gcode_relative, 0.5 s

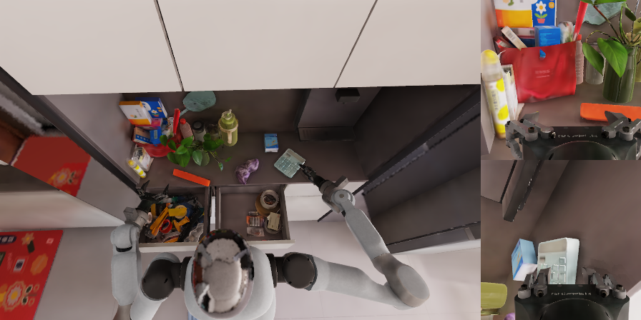R 494 -388 254, 79 34 -51, -31 -50 -81, 49. L 421 353 302, 93 -24 -27, -24 -97 2, 102. Camera -25 -36 1327, 48 -2 -88, -4 -100 0

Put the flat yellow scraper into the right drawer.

T1 G91 G1 X-21.4 Y-15.5 Z24.1 A-1.0 B-0.5 C1.8 S49.6
T2 G91 G1 X-18.6 Y-0.7 Z-5.1 A3.3 B3.6 C-8.3 S92.7
